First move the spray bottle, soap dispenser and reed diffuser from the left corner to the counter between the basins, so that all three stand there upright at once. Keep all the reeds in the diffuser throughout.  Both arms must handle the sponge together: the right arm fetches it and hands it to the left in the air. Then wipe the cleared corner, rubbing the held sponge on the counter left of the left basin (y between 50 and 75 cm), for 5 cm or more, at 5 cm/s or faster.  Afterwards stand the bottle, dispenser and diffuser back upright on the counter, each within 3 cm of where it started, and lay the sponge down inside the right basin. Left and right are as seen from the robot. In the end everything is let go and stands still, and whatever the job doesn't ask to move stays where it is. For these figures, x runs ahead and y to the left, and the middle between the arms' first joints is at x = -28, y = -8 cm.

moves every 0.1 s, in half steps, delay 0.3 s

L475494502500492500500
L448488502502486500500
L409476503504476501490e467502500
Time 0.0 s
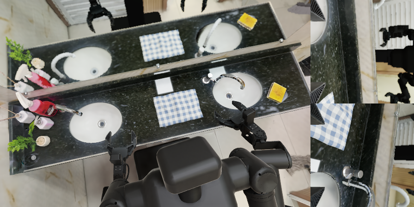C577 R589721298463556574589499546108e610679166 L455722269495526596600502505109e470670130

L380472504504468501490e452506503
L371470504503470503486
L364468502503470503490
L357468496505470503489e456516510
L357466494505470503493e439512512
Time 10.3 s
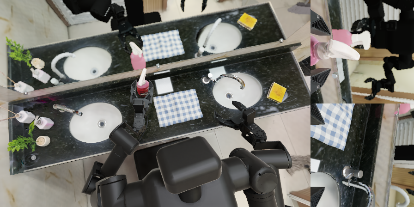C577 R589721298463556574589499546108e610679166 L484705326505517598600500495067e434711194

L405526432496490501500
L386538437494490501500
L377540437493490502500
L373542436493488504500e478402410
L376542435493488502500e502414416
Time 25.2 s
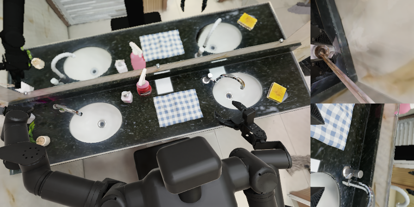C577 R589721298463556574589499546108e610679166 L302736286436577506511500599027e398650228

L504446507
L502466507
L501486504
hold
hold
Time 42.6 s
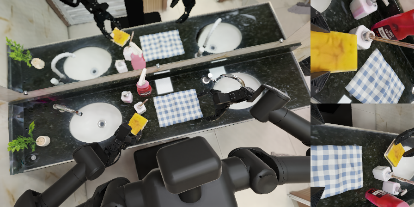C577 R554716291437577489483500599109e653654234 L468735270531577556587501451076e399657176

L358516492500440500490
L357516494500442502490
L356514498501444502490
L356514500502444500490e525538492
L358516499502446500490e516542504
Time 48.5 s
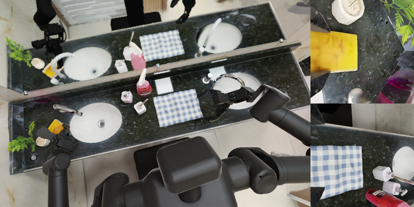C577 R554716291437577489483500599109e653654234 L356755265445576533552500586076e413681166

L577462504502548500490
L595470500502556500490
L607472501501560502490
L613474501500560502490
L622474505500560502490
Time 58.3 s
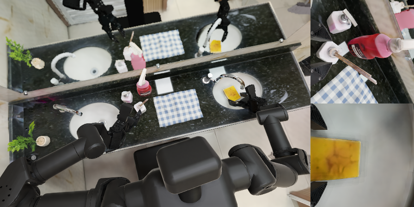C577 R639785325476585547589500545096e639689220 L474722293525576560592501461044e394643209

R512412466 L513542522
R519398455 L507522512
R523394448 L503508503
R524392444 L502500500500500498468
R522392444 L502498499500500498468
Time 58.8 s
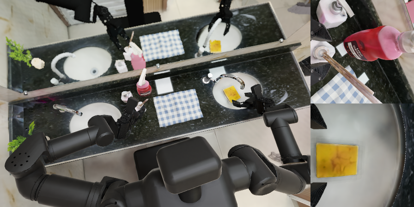C577 R640770320475585547589501545097e642682212 L478735301524577559592500461044e398644227

R516400444504500499500 L502498500500500498476
R511408445 L502500500500500500486
R505434454504502501500 L502480500500500500486
R502452467 L500458500500500500486
R500478482 L501442506
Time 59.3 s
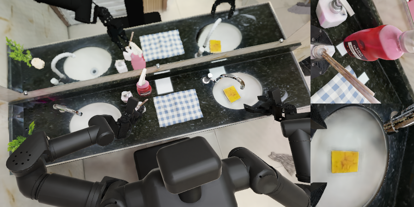C577 R643744307475584548589500546097e643672196 L478736301525577559592500461027e398644227

R501492494 L500442508
L501464506
L501484506
L501494502
L501496502
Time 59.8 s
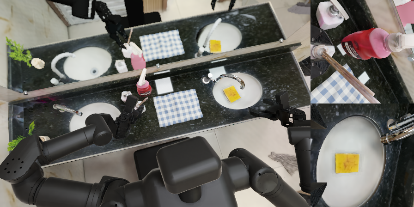C577 R644736301475583550589500545097e640669189 L478727301525577558592500461027e397641225

L501496502
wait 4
L476498490500496500490
L452498478500492500490
L415500459500484500490
L391496447500480500490
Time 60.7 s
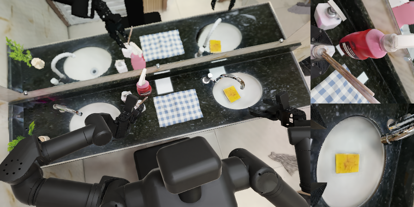C577 R644736301475583550589500545097e640669189 L478726301525577559592500462027e397641221

L376496441500476498490
L376492443500476498490
L372492444500476498490
L369488446502476499490
L365490447502470500490
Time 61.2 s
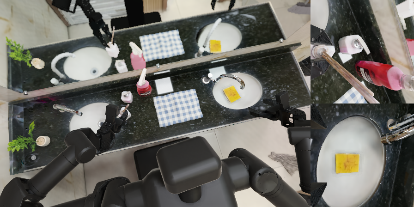C577 R644736301475583550589500545097e640669189 L453725289515577562597500475027e396651188

L365492447500466500490
L361494454500460500490
L357496461500454500490e538520462
L363498473498446500490e517520488
L367494486500440500490
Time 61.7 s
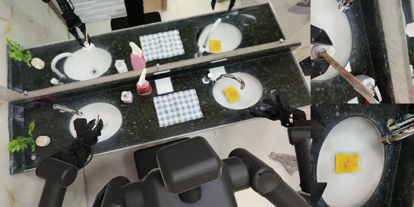C577 R644736301475583550589500545097e640669189 L420723276500576565600500500027e410663158

L382494502500440500490
L395498510500440498490
L401498519500442498490
L398500523500440500490
L393496534500440500490
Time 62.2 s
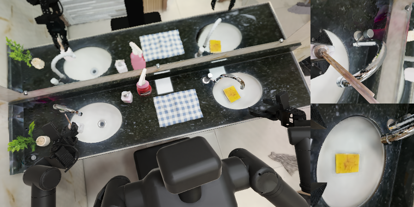C577 R644736301475583550589500545097e640669189 L386721271467576556587500550027e412666157

L391496542499442498490
L382492554498442500490
L376488561498444501490
L371492557498450501490
L367494550497456503490
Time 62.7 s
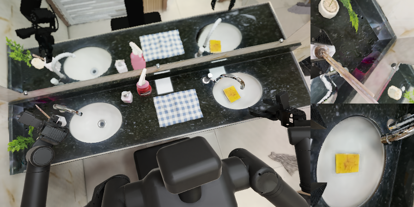C577 R644736301475583550589500545097e640669189 L358720279444577531547499588027e400660176

L359510521497470505490
L356524500497482505490
L365544471495490503490
L378546466
L417556468
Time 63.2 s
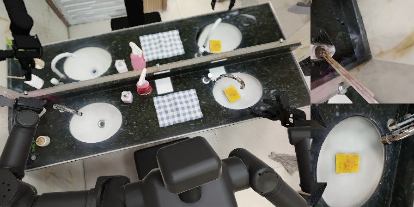C577 R644736301475583550589500545097e640669189 L326719292437577510512498599027e394640211

L450560478496500501490
L480556489
L488544491
L497526495
L499508498
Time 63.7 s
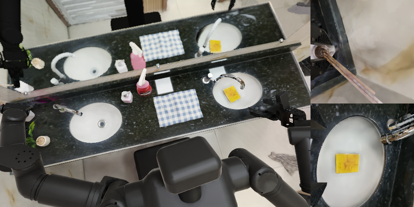C577 R644736301475583550589500545097e640669189 L305732288436577508511499599027e397645226

hold
hold
hold
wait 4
L500500500500500500518
L500500500500500500518
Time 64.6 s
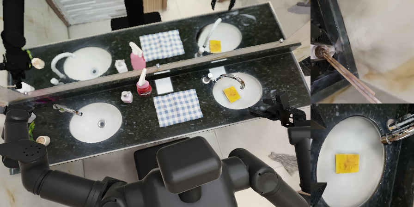C577 R644736301475583550589500545097e640669189 L304736287436577507510500599027e398648229

L500502500500500500514
L500502500500500500506
L517484498
L532464495
L554442497
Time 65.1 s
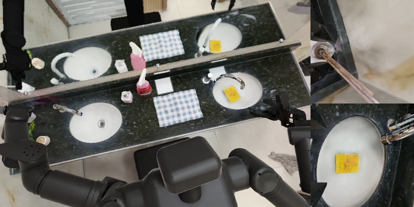C577 R644736301475583550589500545097e640669189 L303736287436577507510500599042e398648228

L571430497
L594450494504504501500e484502389
L610472489505508503500e490528389
L630498480506510501500
L637504480505510503500
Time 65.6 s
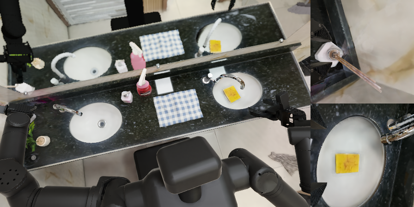C577 R644736301475583550589500545097e640669189 L315724284435575505510502599043e394642212

L640512474503510503505
L639514472501512502505
L639518468503518505506
L640522466502520507500
L639530462502528509507
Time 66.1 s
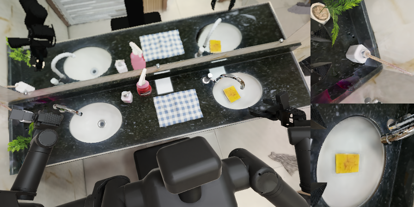C577 R644736301475583550589500545097e640669189 L346723278431571512517500598045e395652189

L638532464503536511505
L630538464503544513509
L625540468505550514507
L621542484505552512509
L621540501506554510506
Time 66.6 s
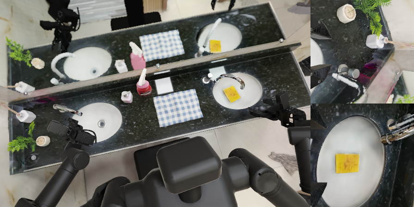C577 R644736301475583550589500545097e640669189 L379726272429561534542499591053e400659174

L621532525508554508507
L623530538508554508505
L620524556509554506506
L618522564509554506500
L614514573511552505506
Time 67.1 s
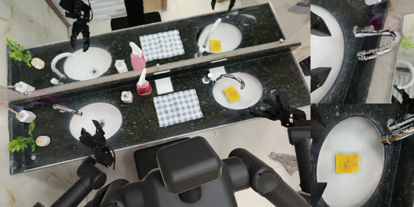C577 R644736301475583550589500545097e640669189 L410733275448548570580499560064e402660170

L610510574512548503500
L606506573512546501506
L600508570512544501500
L573506555510534500500
L550502539506522499500
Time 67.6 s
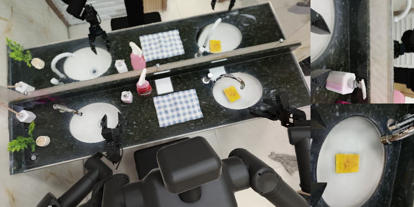C577 R644736301475583550589500545097e640669189 L441737291487540591599500514071e404671174

L524502520502510500500
L506500508
Le506506493
Le506506491
hold
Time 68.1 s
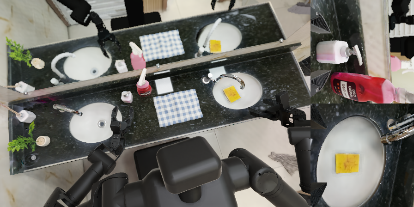C577 R644736301475583550589500545097e640669189 L455738301508534594600500492074e408681176

hold
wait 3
L503510523
L505518548500498500500
L505522571
L505524583
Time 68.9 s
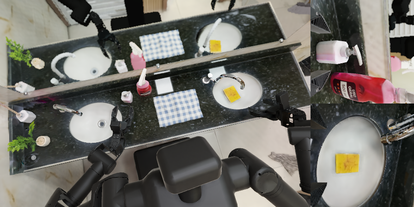C577 R644736301475583550589500545097e640669189 L456739302508535593600500492074e409683176

L503518573
L501514556
L501508529502498500467
L500504508500498500467e512510503
L500502500500500500475
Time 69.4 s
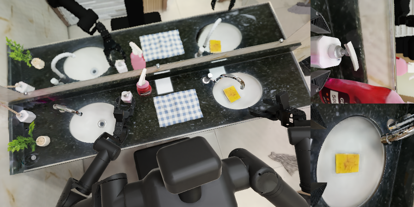C577 R644736301475583550589500545097e640669189 L457745318507535594600500493074e417696184

L500502500500500500484
L500482500500500500484
L498460500500500500484
L498444501
L499440506
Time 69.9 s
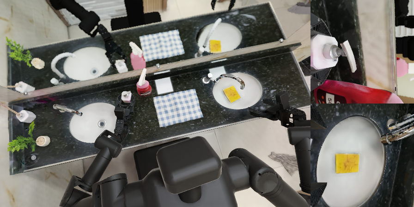C577 R644736301475583550589500545097e640669189 L457745320506534594600500493059e418699186

L499464504
L499480504
L498492501
L498492501
L497494503
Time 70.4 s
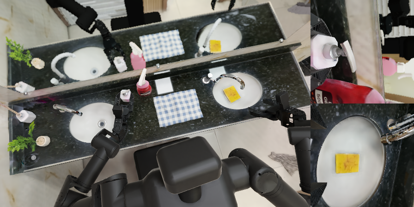C577 R644736301475583550589500545097e640669189 L457736320506535594600500493059e415696186

L499492504
L500494502
L500494502
hold
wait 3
L485500478500496500490
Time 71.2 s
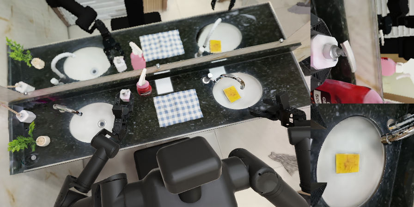C577 R644736301475583550589500545097e640669189 L457736320506534594600500493059e415694185

L472502456500490500490
L449510422498482500490
L432510397498476500490
L416514387496474499490
L410518386496472499490
L400518394496470501490e499436434
L397518399496470499490e512446435
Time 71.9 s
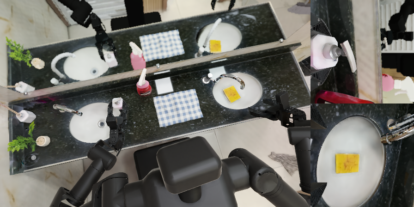C577 R644736301475583550589500545097e640669189 L444734305492532594600500508059e411685174

L382514410496466499490
L374516418496464501490
L368512435498464501490
L362510448498464500490
L355506469498464501490
